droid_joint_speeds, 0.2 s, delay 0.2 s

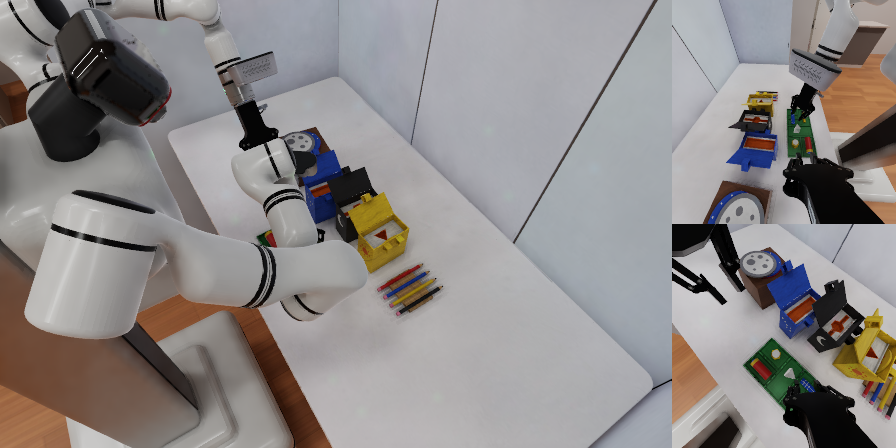R joints 51 113 -133 -97 -145 -89 211, 287 -19 84, 22 12 -97, 71 -70 7, 32. L joints -25 -66 118 90 72 65 -113, 292 162 178, 3 -59 -80, -100 -6 0, 22. Camera 66 -501 847, 31 52 -80, 85 -52 0

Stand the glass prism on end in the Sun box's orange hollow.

[0.02, -0.03, -0.02, 0.09, 0.14, 0.15, -0.25, 0.48, 0.05, 0.02, -0.02, -0.02, -0.02, 0.00, 0.03, 0.67]
